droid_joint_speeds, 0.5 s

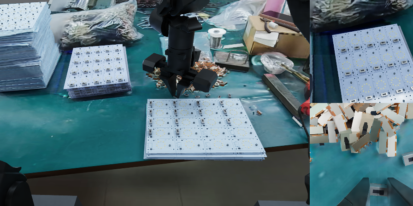R joints 30 123 92 -59 0 62, 350 -29 13, 0 0 -100, -53 -85 0, 10. L joints 1 71 74 -43 1 1, 357 234 270, 76 0 -65, 0 -100 0, 86. Camera -92 18 364, 75 2 -66, 3 -100 0

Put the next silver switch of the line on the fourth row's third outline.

[0.00, -0.09, 0.06, -0.15, 0.00, -0.11, 0.90, 0.00, 0.00, 0.00, 0.00, 0.00, 0.00, 0.00]
